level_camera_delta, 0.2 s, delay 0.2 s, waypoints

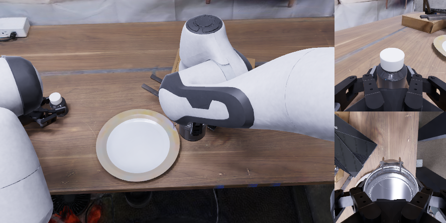R 70 765 524, 0 100 2, 3 2 -100, 76. L -364 927 693, 71 37 60, 64 0 -77, 49. Camera 970, 0 81 58, 100 0 0

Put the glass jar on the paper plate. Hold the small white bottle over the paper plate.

R400520530498464500460 L500500500500500500460
